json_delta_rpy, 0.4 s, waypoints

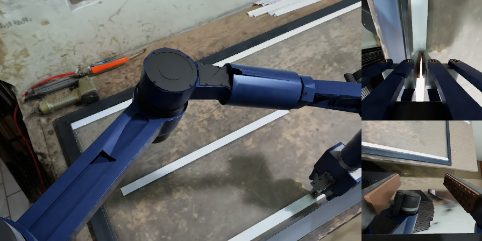R 237 -501 324, 55 7 -83, 51 -81 28, 75. L 277 -58 29, -1 0 -100, 84 53 0, 3. Camera 9 241 754, 54 7 -84, 7 -100 -4

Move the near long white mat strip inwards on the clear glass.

{"right": {"position": {"x": 1.9, "y": -0.7, "z": 1.0}, "rotation": {"roll": 0.1, "pitch": 0.0, "yaw": 0.0}}, "left": {"position": {"x": 12.3, "y": 8.1, "z": 0.4}, "rotation": {"roll": -0.1, "pitch": -0.1, "yaw": -0.3}, "grip": 0.05}}
